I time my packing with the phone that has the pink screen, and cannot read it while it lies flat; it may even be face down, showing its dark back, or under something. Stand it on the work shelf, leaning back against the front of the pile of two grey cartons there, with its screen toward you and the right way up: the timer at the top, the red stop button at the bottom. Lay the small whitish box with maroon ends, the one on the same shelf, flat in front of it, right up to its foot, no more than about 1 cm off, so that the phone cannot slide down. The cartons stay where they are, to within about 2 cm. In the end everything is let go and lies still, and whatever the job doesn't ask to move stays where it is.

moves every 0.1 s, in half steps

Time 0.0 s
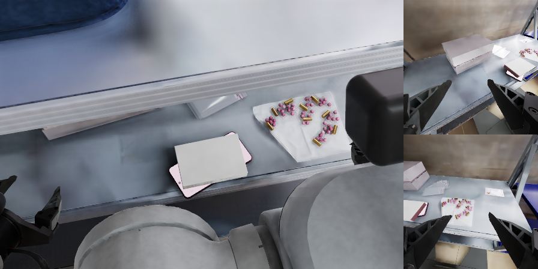C567 R576704337475559577595499532082e611631216 L431699313519557580597502476082e486655220

R490504500500494500460 L512504504500502500460
R480508501500488500460 L521510507500504500460
R473510502500484500460 L529512509498506500460
R473510502498484500460 L527512508498506500460e493488481
R473510502498484498463 L527512508498506500463e491486478
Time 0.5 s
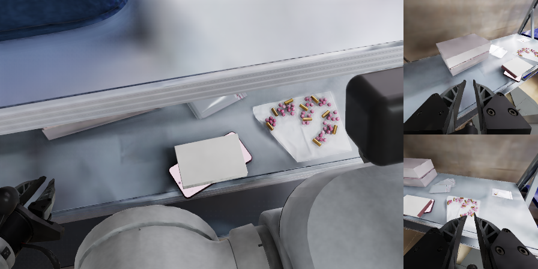C567 R572706337467560573591499542011e615633219 L436701315522557579596501472011e486655219

R482506501500490498480 L518510501498506502479
R482506501500490500500 L518508503
R478510500500486500500 L523510506500504500500
R475510502500484500500 L531512509498506500500e497494491
R473510502498484500500 L529512509498506500500e493494491
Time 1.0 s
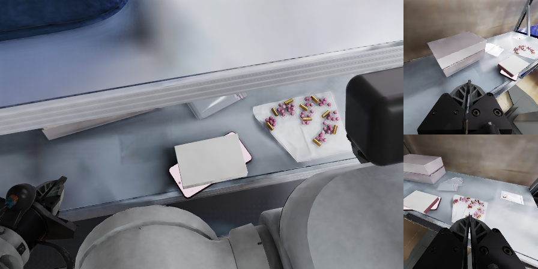C567 R566708337459560569585499552000e618636223 L442704317525558577595502469000e486654217

R473510502498484498500 L529512507498508500500
R484506501500490500500 L517508505
R482508501500490500500 L515508505
R478510500500488500500 L521510507500504502500
R473510502498484500500 L529512509498506500500
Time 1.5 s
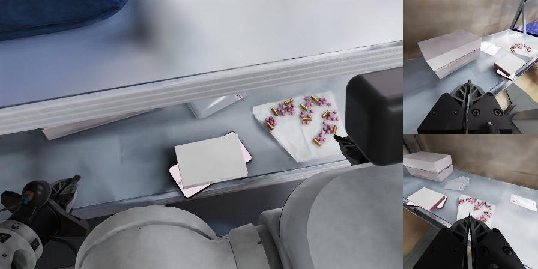C567 R561710338452560563579499561000e621639228 L447706318528559575593502464000e487653216

R473510502498484498500 L529512509498506500500
R475510504500484498500 L529512509500506500500
R482506501500490500500 L519506507
R484506501500490500500 L517506507500504500500
R478508500500486500500 L521508509498504500500
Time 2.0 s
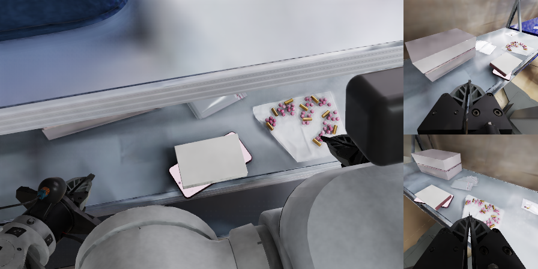C567 R556711338446561558573499569000e624641233 L452709320531560574592501461000e487654217

R475512502500484498500 L527510510498506500500
R473510502498484500500 L529510511500506500500
R474510500498484500500 L529510511500506500500
R486506502500492500500 L519506507
R484508501500490498500 L517506509500504500500
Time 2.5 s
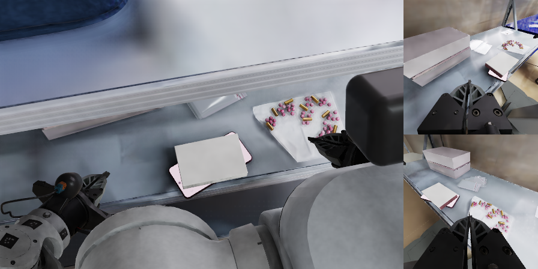C567 R551713338440562551564499577000e626645239 L458711321534561572590501457000e488654217

R478510500500486498500 L521510509
R475510502500484500500 L527512510500506502500
R473510502498484500500 L529512509500506500500
R475510502498484498500 L529510511500506500500
R484506501500492500500 L517508507
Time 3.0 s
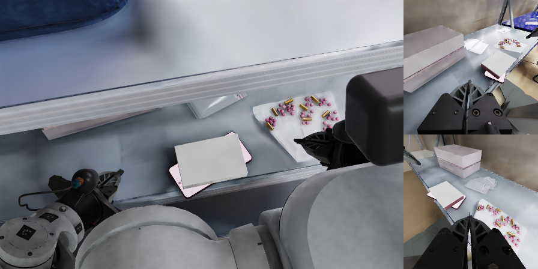C567 R544715338434562542553499585000e627648246 L464714323537562570588501453000e489655218

R486508502500492500500 L519506509500504500500
R478510500500486500500 L523510510498504500500
R475508504500484498500 L529510511498506500500
R475510502500484498500 L527512508
R473510502498484500500 L527512510500506500500
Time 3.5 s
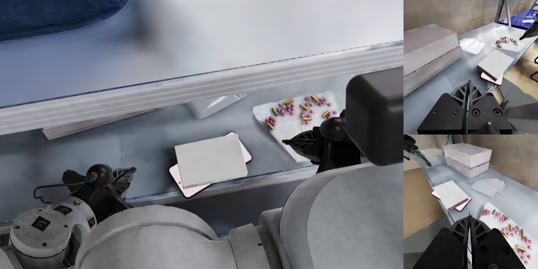C567 R539718339430563533542499591000e627651253 L470716325539563567586501449000e489655219

R484508501500490500500 L519508507
R485506504500490498500 L517506507
R482510499498488498500 L521510507498504500500
R479508503500486500500 L527510508498506500500
R480510501500488500500 L523508508
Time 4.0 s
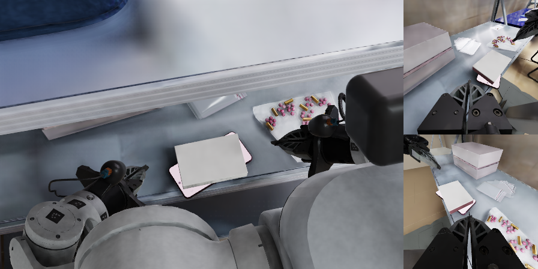C567 R534719339427563525532499595000e626653260 L475719327542563565584500446000e490656221

R483508503500490498500 L519508507500504500500
R484506501500490498500 L519508507
R486506502500492500500 L515506506500504500500
R488506500498492500500 L514506504
R488504500498492500500 L514504504500504500500
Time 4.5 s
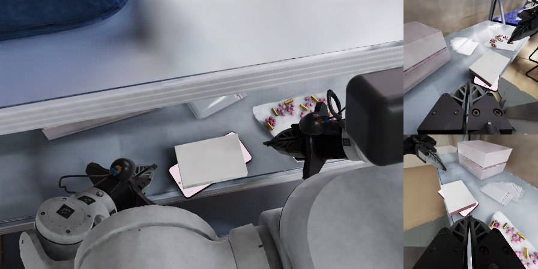C567 R531721339425564519525500597000e625655265 L479720328544564564582500443000e490657222

R488504502500494500500 L513504506
R488504500500494500500 L511504506
R488504498500494500500 L512506504500502500500
R490504500500494500500 L512504504
R490504500500494500500 L509504506500502500500
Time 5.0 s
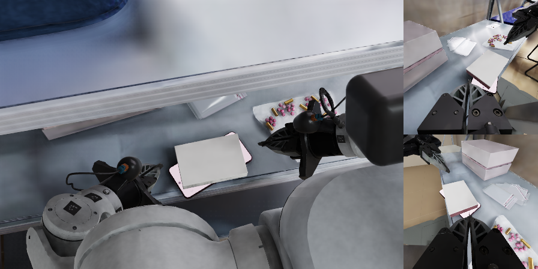C567 R528722339425564516520500598000e624656268 L481721329545564563581500442000e490657222

R490502500500494500500 L509504506
R490502500 L510504504500502500500
R490504500500494500500 L512504504
R490504498500494500500 L510504504500502500500
R490504500500494500500 L510504504
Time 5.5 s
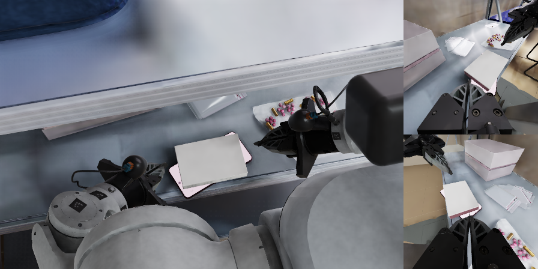C567 R526722339424564512515500599000e623657271 L483722330545564562581500441000e490657223

R490504498 L510504504500504500500
R490502500500496500500 L512504504
R492502499 L508502503
R494500501 L504500503
hold
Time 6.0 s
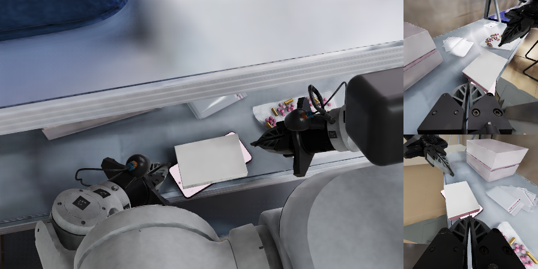C567 R525723339424564511513500599000e622657272 L485723330546564561580500440000e490657223

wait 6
R500512500 L502512500
R498524498 L504524501
R498522498 L504522499
R498522500 L504522499
R498526502500498500500 L502526500
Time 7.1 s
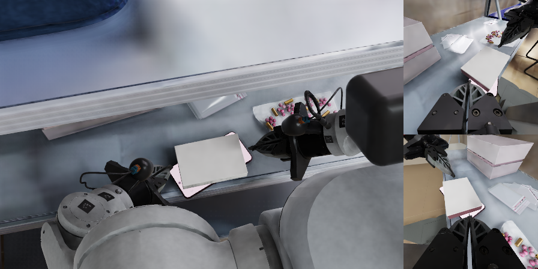C567 R524728339424564510513500599000e620658273 L485728330546564561580500440000e490658225

R498522500 L502520500
R490510498 L510508502
R482502497 L517502505
R478500497 L524500504
R480500497 L522498503
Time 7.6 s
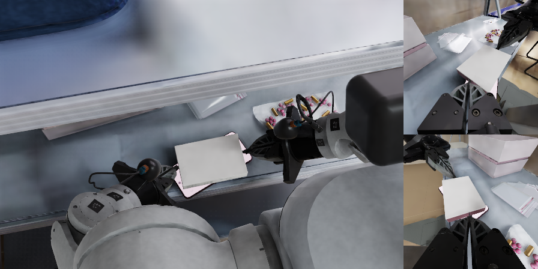C567 R521730338424564509512500599000e617659274 L488730331546564561580501440000e492658225

R488498498 L514500500
R490496496 L512498500
R482490497 L504492499
R472482498 L494486499
R462482496 L484486499498500498500
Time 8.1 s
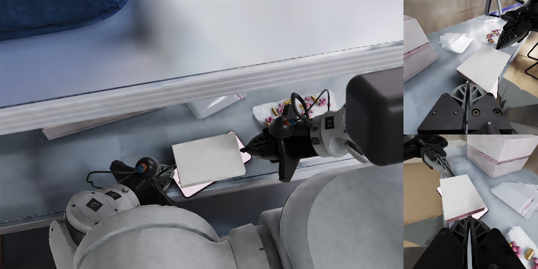C567 R519730339425566510513500599000e616660274 L486729331545565561580500440000e491658225

R458486497 L480492501
R458490497 L480494501
R458492495500496502500 L480496501
R464492496 L484498499
R464492496 L484496501502500498500
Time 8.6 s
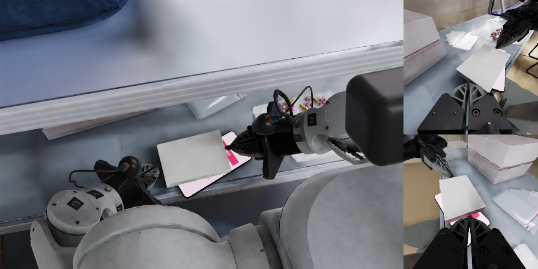C567 R512729340425566509512500599000e611662276 L479729331544565562581500441000e488659227

R462494494 L482498501
R458494495 L480496501
R460494496499496504500 L480496501
R464494496 L486496502
R464492496 L484496501
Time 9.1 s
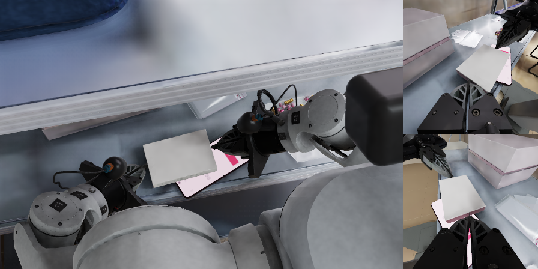C567 R506729340425565509511500599000e606663278 L473729331544565562581501442000e485659228

R461492494 L482496501500500498500
R458492495 L480496501
R460494496500496502500 L480498501
R464492496 L484496501
R464492494 L483496503
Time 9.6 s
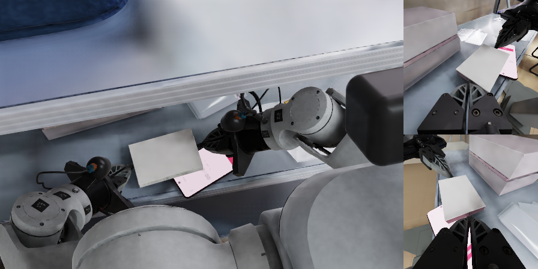C567 R498729341425566508510500599000e601664281 L466729331543565562582500443000e481659230

R462494494 L481496503500500498500
R460494496 L479496503
R460492496499496504500 L480496501
R464492494 L484496501
R464492494 L484496501
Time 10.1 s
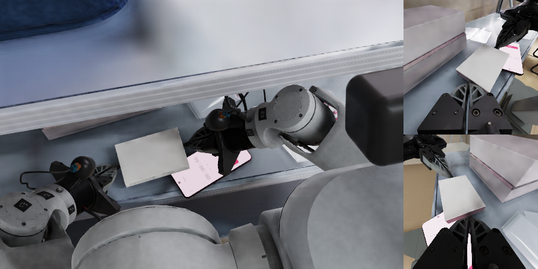C567 R492729342425565507509500600000e596664283 L460729331543565563583500443000e478659231

R462492496 L481498503502500498500
R458492495 L479496503
R458492495500496502500 L480496501
R464492494 L484496501
R464492496 L483496503
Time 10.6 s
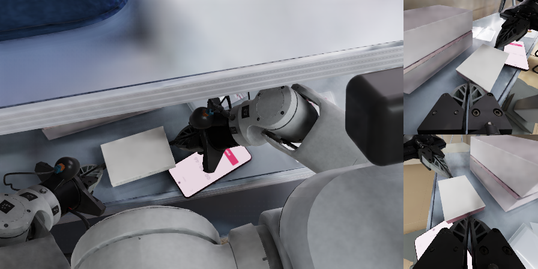C567 R484729342425565506508500600000e590664286 L453729331542565563583501444000e474659234

R462494494 L481498503500500498500
R460494496 L479496503
R460494496500496502500 L479496503
R466492495 L486496502
R471498493 L491502503
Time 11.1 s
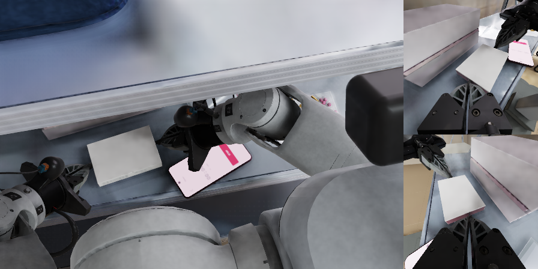C567 R478729343425566506507500600000e585663288 L446729332541565564584501445000e470659236

R475506494 L493510503
R481510493 L498516502
R487512494 L506518503
R491506494 L510512502
R491498494 L510502504
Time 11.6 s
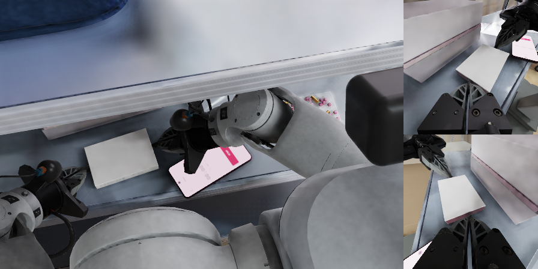C567 R476733343425566505507500600000e582663289 L444732332541565564584501445000e469659238

R501494496 L498500498
R512494500 L487500494
R516496503 L485498494
R521476505 L488474496
R524450504 L494450497
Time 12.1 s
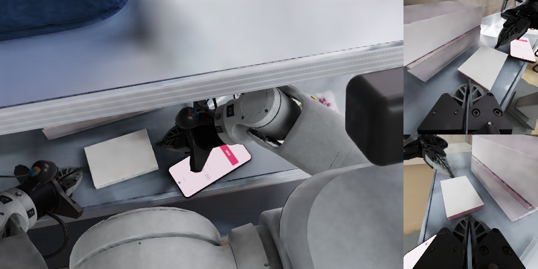C567 R479729343424565504506500600000e585663289 L443729331543564563583500444000e467658238

R526456504501502504540 L507460495497502504540e493488468
R528476502501504504540 L519484495495504505540e494490473
R531490499500504502540 L530496493495508505540
R528488500500504502540 L529496495495506503540
R530490501500504500538 L529494497495504503539
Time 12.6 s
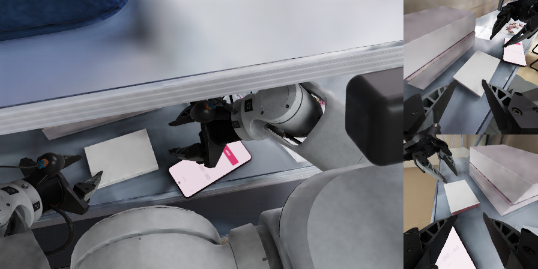C567 R485724343423563506508500600059e592664286 L447725331543568560581501442058e467657233

R532490501500504500523 L531494499495504503524
R520492501500502502508 L521496497498504502508
R520494499 L521498497498504502500
R526492500500504502500 L525500498495504503500
R532494501 L533500499495506503500
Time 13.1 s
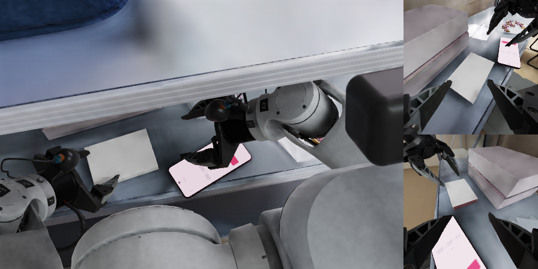C567 R491722343423563508510500599082e597664282 L454724330543571556579501438081e469657231

R530494501 L533500499497506504500
R530494501502504500500 L531500499497504504500
R533492499 L531498497495504503500e500496488
R533494499500504502500 L531498497495506503500e498496489
R528494500 L527498496495506503500
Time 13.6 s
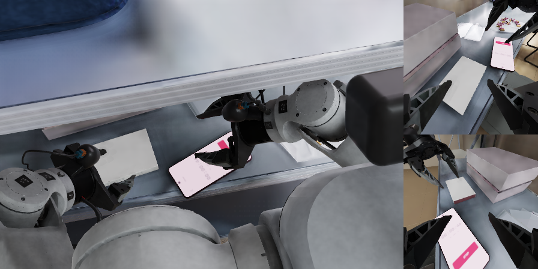C567 R498721343423562510512500599082e603663279 L461724331543574552576501435081e470656229

R528494500500504502500 L527500498495504503500
R528492500 L529500498497504504500
R531494499500504500500 L533498499497506504500
R531492499502504500500 L533498497495506503500
R531492499500504502500 L533498499495506503500
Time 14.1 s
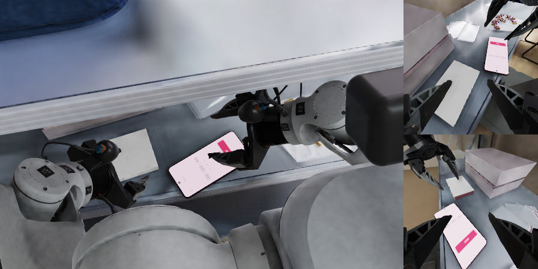C567 R504719342422562512515500599082e608663276 L468724331542577548574502432081e471656228

R530492501 L531500497495506503500
R532494501502504502500 L531498499495504503500
R528494500 L529498498495504503500
R529494498500504500500 L531498499498506502500
R528492500 L531500499498506502500
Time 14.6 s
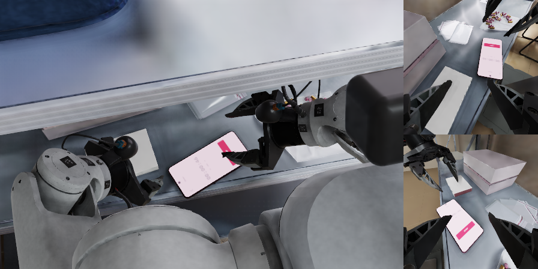C567 R511718342422561514517500598082e612661273 L475724331542580544570502429081e472656228

R530494501500504500500 L531500497495504503500
R532492501 L533498499495504503500
R533492499502504502500 L533496499495506503500
R530492501 L531498499495506503500
R531494499500504502500 L530496501497506504500
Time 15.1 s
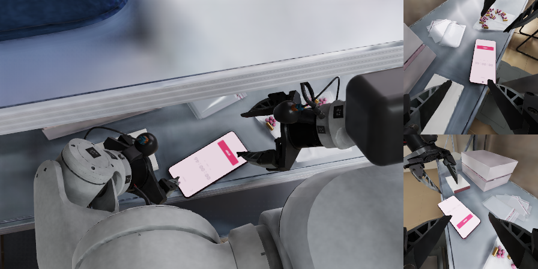C567 R519716342422560516520500598082e618659269 L483724330540583538567501426081e473657229

R528492500 L528496500497504504500
R529494498500504500500 L528498500497504504500
R530492501 L530498501495506503500
R532492501500504500500 L532498503495506503500
R532492501502504502500 L532498505497506504500
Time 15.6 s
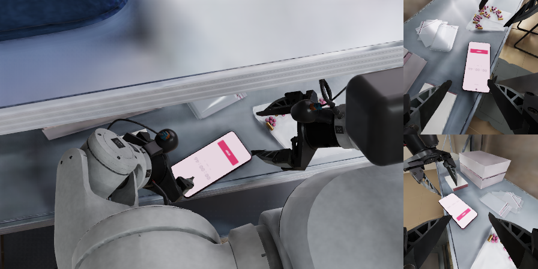C567 R526714342422559518523500597082e622657266 L490724330539586533564501423081e473658230

R531492499 L530498503497506504500
R533494499500504500500 L530498501495506503500
R531492499 L530498501495506503500
R527494498500504500500 L526498502
R524494500 L519502505498504502500
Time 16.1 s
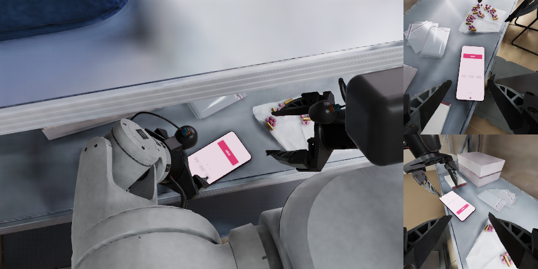C567 R532713341422559520525500597082e625654263 L497725330538588529561500420081e473659233

R522494500502502502500 L515508506497504504500
R522494502 L513510506497504504500
R520496499500502500500 L514508504498504502500
R518494501 L512508504498504502500
R516494501 L510508504497502504500
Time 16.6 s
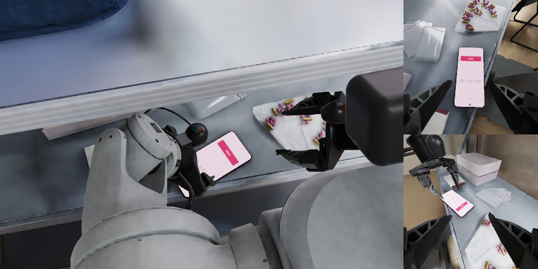C567 R536712341422558522527500596082e628653261 L500727332536589526558500418081e473659236

R514494500502502500500 L510506504
R512494500 L510506504498502502500e488500510
R512496500 L508506503e486498512
R514496502500502500500 L504504503498504502500
R512496500 L504504501
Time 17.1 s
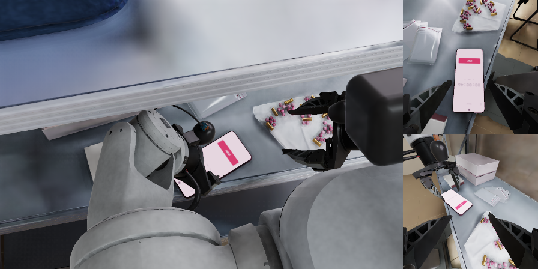C567 R539712341422558523528500596082e629651260 L502728332535591524556500417081e472660238

R512496500 L504506503498502502500
R512496500 L506506501
R512496500502502502500 L508504501500502502500
R510496500 L506506501497502504500
R512496500 L506506503
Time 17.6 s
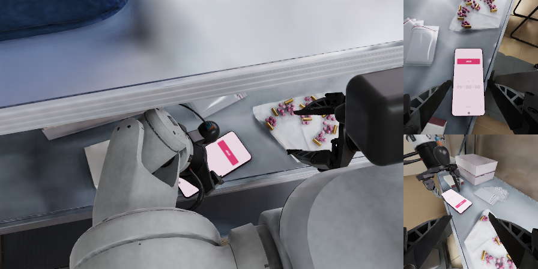C567 R542711341421557524529500596082e630650259 L503730333533592522555500416081e472660240

R512496500 L508504503
R512496500 L508504501500502502500
R508496499 L504504501
R504496501
hold
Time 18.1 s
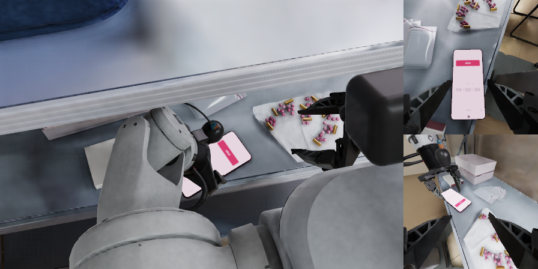C567 R543711341422557524529500596082e631650258 L504731333533592521554500416081e472661241

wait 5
L498502500
L498506502
L498506502
L500506500
L500508500
L500510500
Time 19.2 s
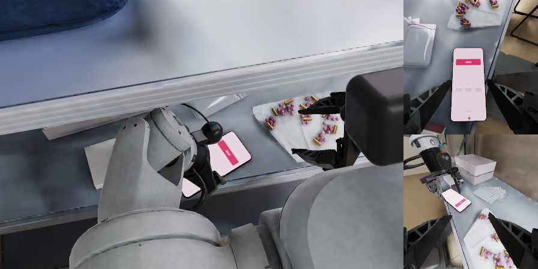C567 R543710341422557524529500596082e631649258 L504732333532592521554500416081e473661241

L500510500
L500510500
L500508500
L500504500
hold
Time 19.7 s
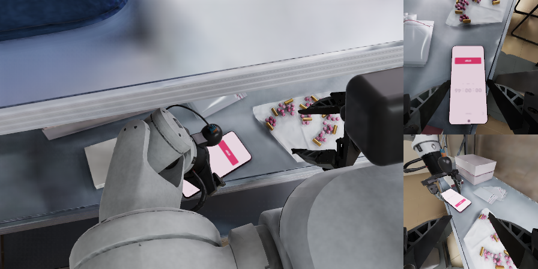C567 R543710341422557524529500596082e631649258 L504734333532592521554500416081e473661242

hold
hold
L500500500500502500460
L500500500500502500460
L500500500500500500460
L500500500500500500460
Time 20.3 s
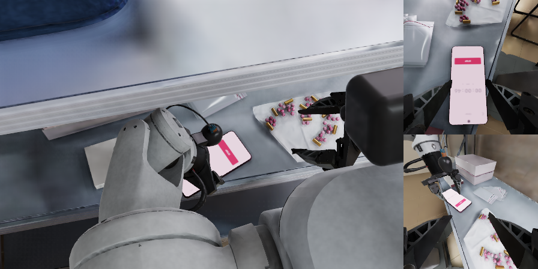C567 R543710341422557524529500596082e631649258 L504734333533592521554500416074e473661242

L500500500498500500460
hold
hold
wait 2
L498484498504502501490
L499468496506504501490
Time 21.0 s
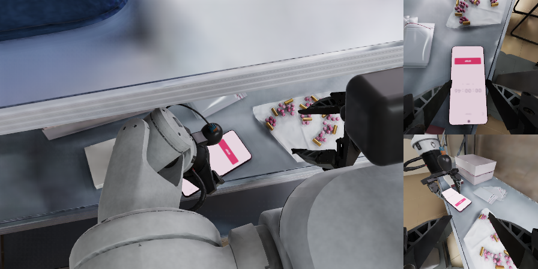C567 R543710341422557524529500596082e631649258 L504732333533592522553501415074e472660240

L494468489517508507490
L486474486529514511490
L487480478528518513490
L483482477526516516490
L482480483523518520490
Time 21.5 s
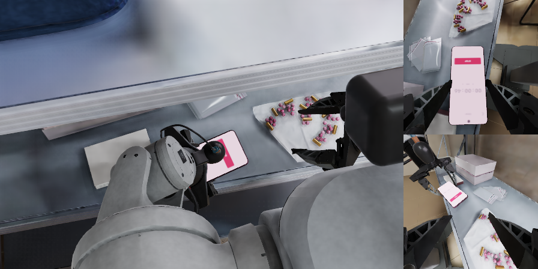C567 R543710341422557524529500596082e631649258 L501726331526588539540527412074e468655229

L482480485519522521490
L483480493516524525490
L480480497516524527490
L482478499514524527490
L480480501510522528490
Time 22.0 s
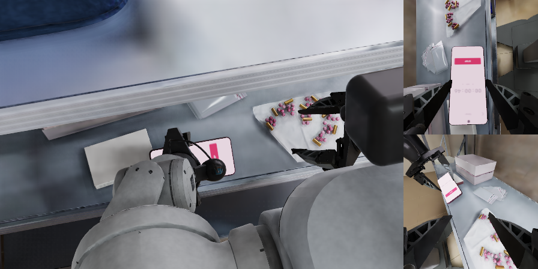C567 R543710341422557524529500596082e631649258 L496721330516587546516544412074e461650225

L479478505510522528490
L478476509510522528490
L476478508507524530490
L478478509507524532490
L476476512507522532490
